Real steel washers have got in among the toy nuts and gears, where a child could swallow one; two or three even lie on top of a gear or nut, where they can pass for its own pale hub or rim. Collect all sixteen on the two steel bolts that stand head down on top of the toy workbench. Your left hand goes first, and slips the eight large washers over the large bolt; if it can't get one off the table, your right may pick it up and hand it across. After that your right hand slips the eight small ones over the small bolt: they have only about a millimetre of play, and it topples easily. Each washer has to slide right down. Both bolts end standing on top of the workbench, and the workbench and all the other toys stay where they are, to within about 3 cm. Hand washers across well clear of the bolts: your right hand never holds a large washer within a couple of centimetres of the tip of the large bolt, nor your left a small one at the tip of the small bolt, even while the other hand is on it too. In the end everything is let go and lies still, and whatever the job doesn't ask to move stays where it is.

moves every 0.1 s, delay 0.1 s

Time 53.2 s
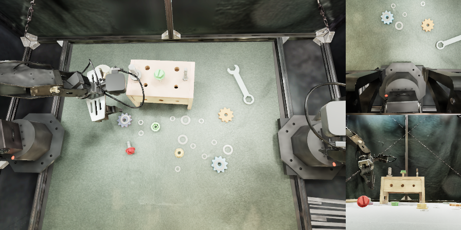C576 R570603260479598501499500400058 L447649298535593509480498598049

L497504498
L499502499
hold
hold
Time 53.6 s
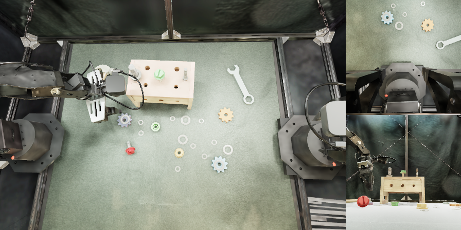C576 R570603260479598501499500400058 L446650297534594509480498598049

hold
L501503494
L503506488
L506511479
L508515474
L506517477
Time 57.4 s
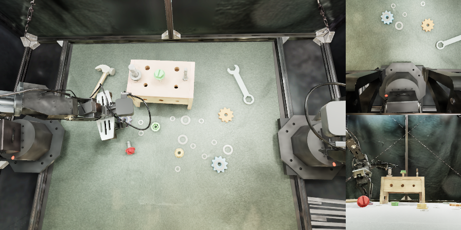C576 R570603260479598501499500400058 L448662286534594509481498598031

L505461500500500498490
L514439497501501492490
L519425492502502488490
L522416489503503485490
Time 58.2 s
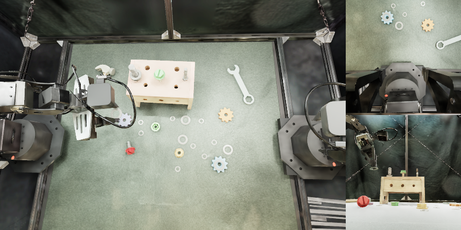C576 R570603260479598501499500400058 L456622285550586509487498599031

L520451564501500485490
L517468566500498490490
L515479559499497494490
L513490539500499496490
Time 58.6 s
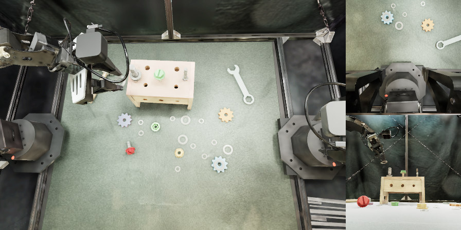C576 R570603260479598501499500400058 L461612305559581509488498599031

L510497526500499496490
L508499515500500496490
L508498509501500496490
L506495506501499497490
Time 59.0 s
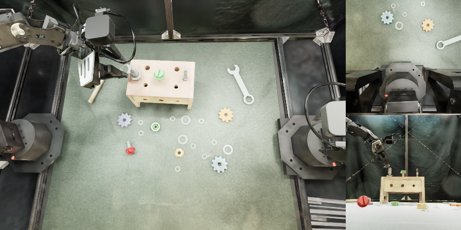C576 R570603260479598501499500400058 L462615311559580508488499599031

L505493503501499497490
L503492502
L503492502
L503493502
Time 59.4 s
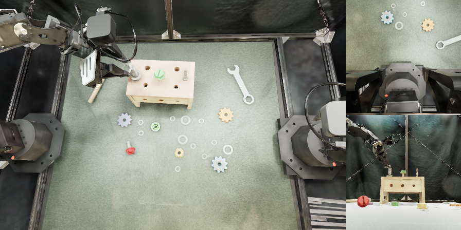C576 R570603260479598501499500400058 L463615312560580509487499599031

L503493502
L502493501
L502494502
L501494502
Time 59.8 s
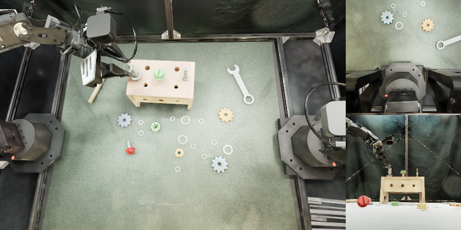C576 R570603260479598501499500400058 L463615312561579509487499599031

L501494502
L501495501
L501497501
hold
hold
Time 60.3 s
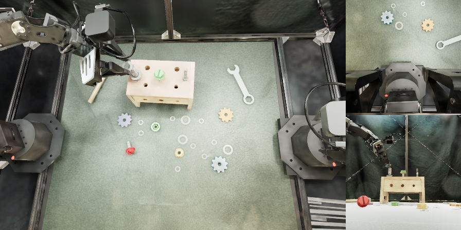C576 R570603260479598501499500400058 L464613312561578509486499599031

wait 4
L500502501
L501503503
L502505503
L502507503
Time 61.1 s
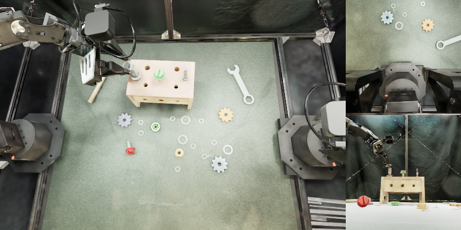C576 R570603260479598501499500400058 L464613313562578509487498599031

L502508502
L501508502
L501508501499499502490
L501508501
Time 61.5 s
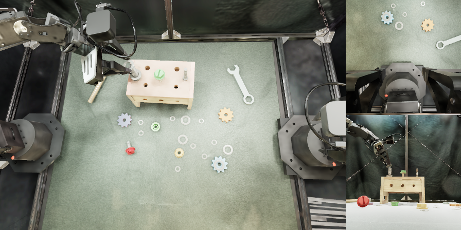C576 R570603260479598501499500400058 L464614313562578510487498599031

L502508501
L502508501
L503508500
L503507500
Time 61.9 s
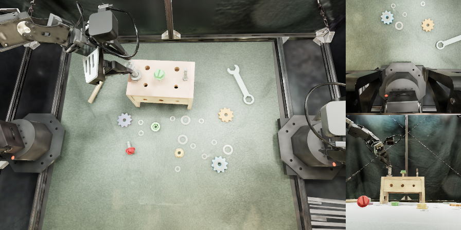C576 R570603260479598501499500400058 L465615314562578510486498599031

L503508500
L503508499
L502509499499500502490
L502510498
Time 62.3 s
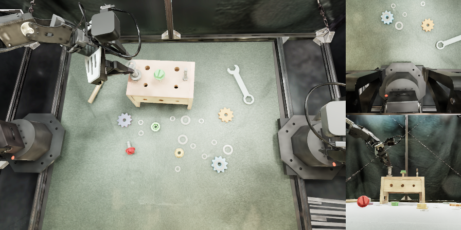C576 R570603260479598501499500400058 L465616315562578511486498599031

L501512498499501503490
L501514498498501504490
L501512498498501503490
L501512497498501505490
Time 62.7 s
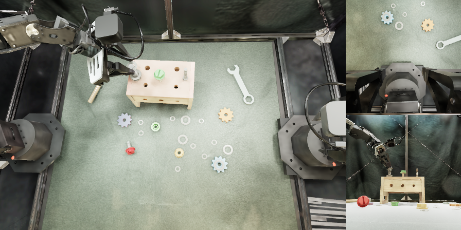C576 R570603260479598501499500400058 L466618315560579510486498599031

L501512497499501507490
L501514497498501509490
L501511496499501507490
L500511497499501507490
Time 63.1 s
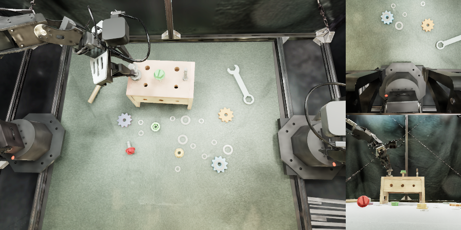C576 R570603260479598501499500400058 L465620315555583509487498599031

L500512498498500508490
L500514498498500510490
L501511498498501507490
L501507497499501504490
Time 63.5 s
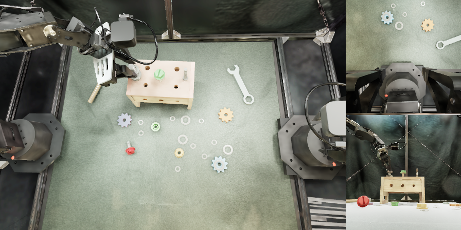C576 R570603260479598501499500400058 L466623314547588508487498599031

L500505498
L500504498
L500504498
L500504497
L500503498
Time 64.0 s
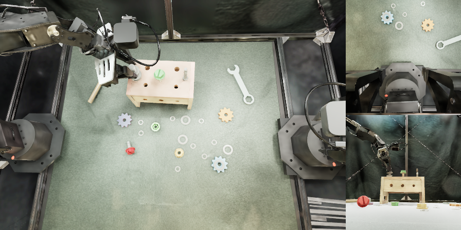C576 R570603260479598501499500400058 L465624314547588507487498599031

L500503499
L500502499
hold
hold
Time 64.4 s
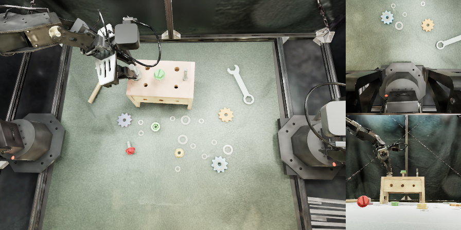C576 R570603260479598501499500400058 L465624314546588507487499599031

hold
L500500499500500500519
L500500500500500500519
L500501500500500500513
hold
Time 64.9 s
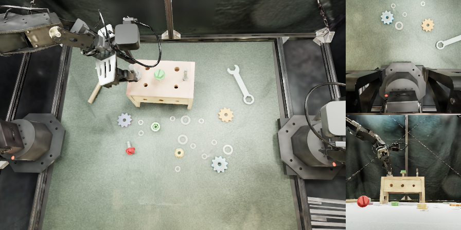C576 R570603260479598501499500400058 L465624314546589507487499599048

hold
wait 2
L498491499
L495482499
L505463494
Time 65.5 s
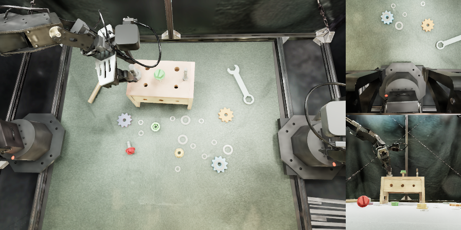C576 R570603260479598501499500400058 L465624314545589507487499599048

L514448490
L537455479
L555469471502500499500
L565495465501500500500
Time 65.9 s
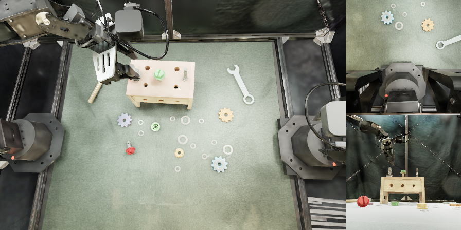C576 R570603260479598501499500400058 L472612309545589507486500599048

L565510463501499500500
L557527463501498500500
L552536463502497500500
L548541463502497500500
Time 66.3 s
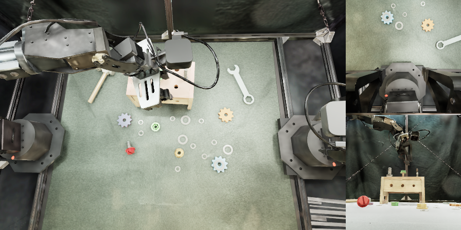C576 R570603260479598501499500400058 L495620294543590508482500598048

L547543463502497499500
L546543464502498499500
L546543463501498499500
L544539465
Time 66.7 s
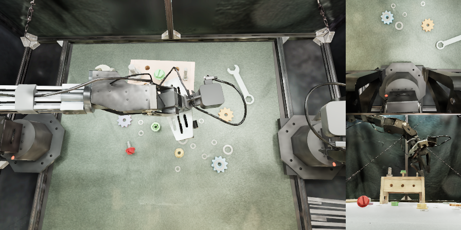C576 R570603260479598501499500400058 L511639280541591510478499598048

L541536467501499498500
L533525476
L526515483
L518504489
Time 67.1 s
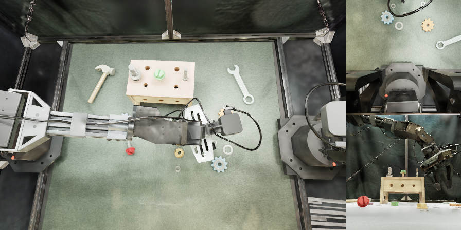C576 R570603260479598501499500400058 L521651271540591511477498597048

L514499494
L509494497
L506492499
L504490501
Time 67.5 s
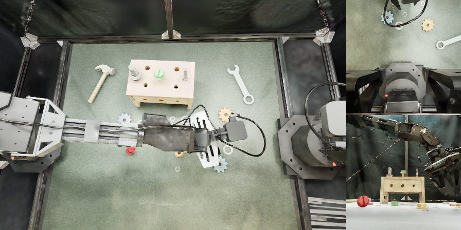C576 R570603260479598501499500400058 L524655268540591511477498597048

L504488501
L503489501
L503489501
L503489501
L502490501
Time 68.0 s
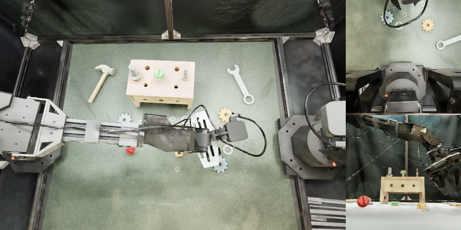C576 R570603260479598501499500400058 L524655268541591512477498597048

L502492500
L502492500
L502492500
L501494500
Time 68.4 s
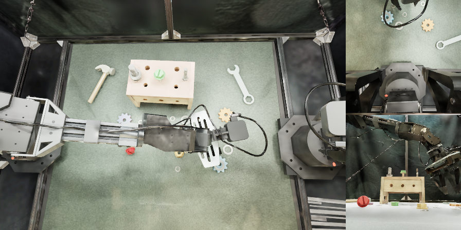C576 R570603260479598501499500400058 L525653268542590512477498597048

L500497500
hold
hold
hold
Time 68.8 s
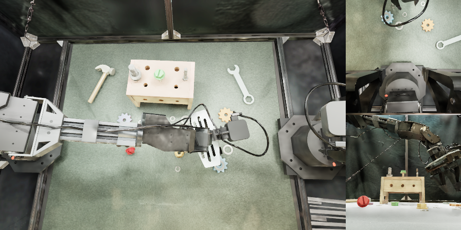C576 R570603260479598501499500400058 L525652268542590512477498597048

hold
L507503496
L514506492
L526514484
L533526479
L530530481
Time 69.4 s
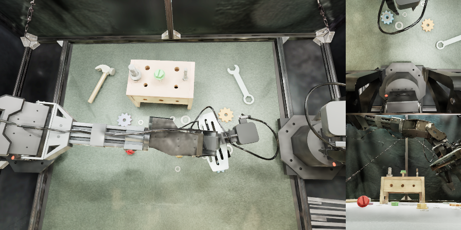C576 R570603260479598501499500400058 L532651265544589512477499597048

L522531485
L512528493
L504526498
L500523499
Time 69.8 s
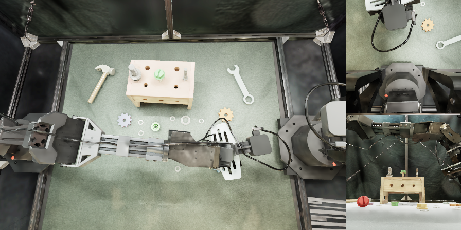C576 R570603260479598501499500400058 L539658260544589512477498597048

L499522500
L499520501
L498521500
L497520500
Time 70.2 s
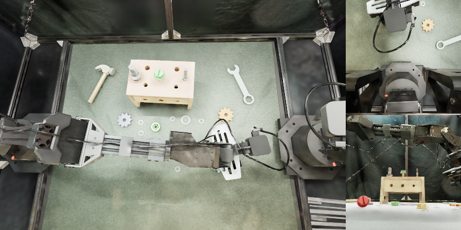C576 R570603260479598501499500400058 L540660260544589512477499597048

L497518502
L496517501
L496517501501500503500
L496517501501500503500
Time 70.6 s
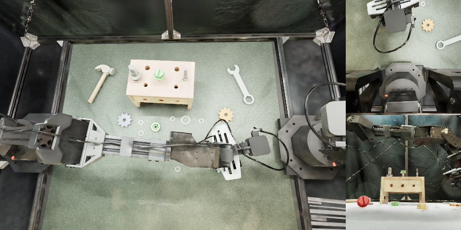C576 R570603260479598501499500400058 L541661260545589512477499597048

L496517501500499503500
L496515500
L496511501
L498506500
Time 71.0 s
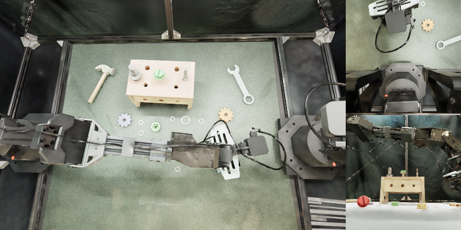C576 R570603260479598501499500400058 L540663260543589512477498597048

L498505500
L498504501
L499502500
hold
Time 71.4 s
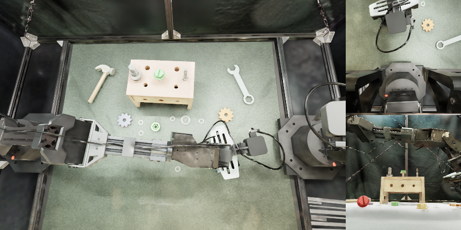C576 R570603260479598501499500400058 L540664260543590512477498597048

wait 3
L499502500500500501473
L499502501500500501473
L499502501501501501484
L500502501501500500491
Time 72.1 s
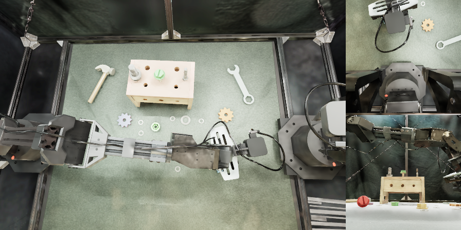C576 R570603260479598501499500400058 L540664260542590512477498597030

L500501502500500500492
L499501502500500500492
hold
L500502502
